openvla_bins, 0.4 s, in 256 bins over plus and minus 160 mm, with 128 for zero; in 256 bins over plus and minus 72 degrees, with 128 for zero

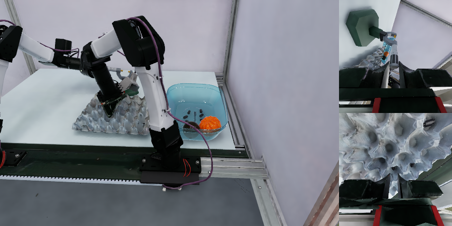R -237 -1 923, 22 75 63, 45 49 -74, 18. L -321 -212 1097, 95 9 31, 16 -96 -23, 24. Camera 565, 0 -84 -55

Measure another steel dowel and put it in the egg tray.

143 96 111 128 127 126 53 128 128 128 128 128 128 0
